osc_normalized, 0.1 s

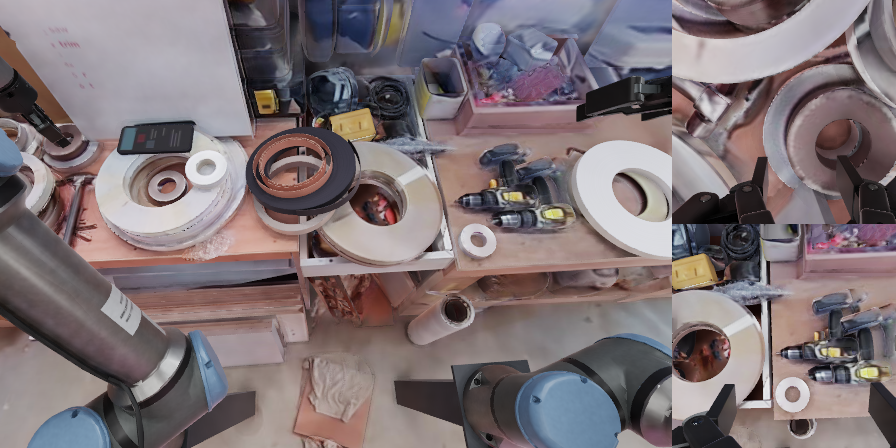R 377 -406 411, 46 0 -89, -2 -100 -1, 87. L 638 605 91, 0 -1 -100, 76 65 0, 48. Camera 73 3 762, 41 -6 -91, -7 -100 3

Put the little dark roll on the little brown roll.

[0.000, 0.000, 0.000, 0.000, 0.000, 0.000, -1.00, 0.001, 0.005, -0.061, 0.000, 0.000, 0.000, -0.09]
